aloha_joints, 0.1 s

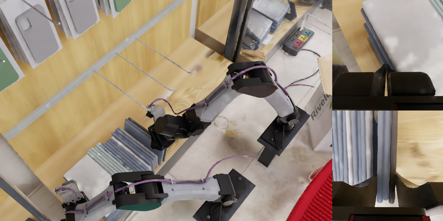R joints 53 125 69 6 24 48, 332 173 96, 67 22 -71, 4 -96 -26, 34. L joints 54 152 109 -43 62 74, 383 500 64, 73 -49 -48, -45 -87 19, 0. Camera -104 596 1274, 36 -40 -84, -75 -67 0
[0.950, 2.657, 1.899, -0.746, 1.075, 1.283, 0.00, 0.917, 2.188, 1.196, 0.108, 0.414, 0.832, 0.40]

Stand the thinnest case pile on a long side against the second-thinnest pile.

[0.950, 2.657, 1.899, -0.746, 1.075, 1.283, 0.00, 0.917, 2.196, 1.185, 0.137, 0.415, 0.833, 0.00]
